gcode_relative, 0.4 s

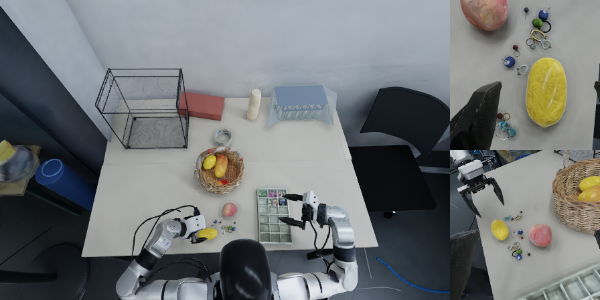R 240 -162 238, 30 92 -26, 90 -36 -25, 82. L 207 115 97, 12 -67 -73, -98 -18 1, 64. Camera 23 56 1056, 48 -3 -88, -4 -100 1

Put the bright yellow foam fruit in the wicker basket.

T2 G91 G1 X0.8 Y-7.2 Z-27.8 A0.3 B0.3 C0.0 S63.2
